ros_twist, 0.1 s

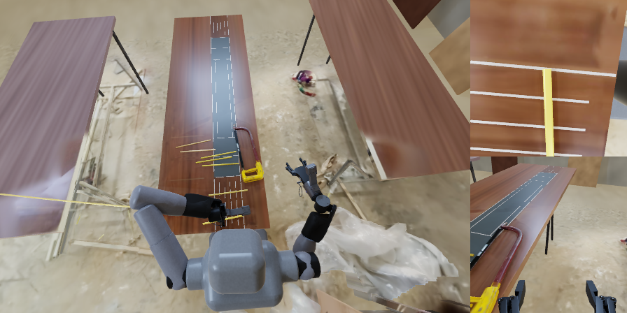R 468 -320 194, 93 25 -28, 27 -96 2, 70. L 222 87 12, -1 0 -100, -99 -13 1, 21. Camera 66 10 1190, 42 -2 -91, -6 -100 -1

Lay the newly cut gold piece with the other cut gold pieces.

right_twist: {linear: {x: 0.000, y: 0.000, z: 0.000}, angular: {x: 0.00, y: 0.00, z: 0.00}}
right_gripper: {position: 0.070}
left_twist: {linear: {x: 0.000, y: 0.000, z: 0.000}, angular: {x: 0.00, y: 0.00, z: 0.00}}
left_gripper: {position: 0.009}
